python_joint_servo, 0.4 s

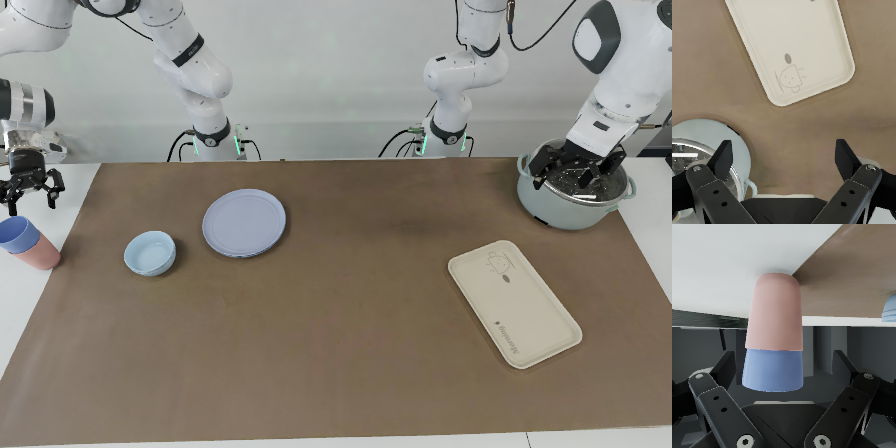R joints -31 11 -35 -135 89 105 38, 424 -773 101, 91 27 -33, -28 96 1, 87. L joints 6 -2 -6 -97 1 93 4, 540 443 311, -3 3 -100, -3 -100 -3, 87. Camera 1024 -25 892, -57 3 -82, 3 100 1
right.servo_j([-0.543, 0.200, -0.604, -2.354, 1.557, 1.839, 0.669])
right.gripper.move(0.087)
left.servo_j([0.098, -0.039, -0.113, -1.692, 0.023, 1.630, 0.072])
left.gripper.move(0.087)

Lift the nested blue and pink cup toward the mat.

right.servo_j([-0.554, 0.267, -0.594, -2.325, 1.616, 1.806, 0.627])
